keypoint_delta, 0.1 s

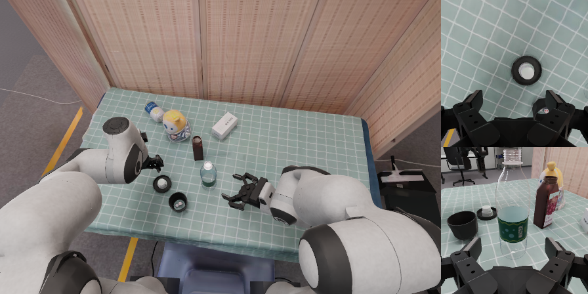R 57 919 333, -82 35 46, 49 0 87, 85. L -264 874 365, 0 100 0, 96 0 28, 85. Camera 1041, 2 88 48, 100 -2 0

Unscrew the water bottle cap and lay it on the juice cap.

done
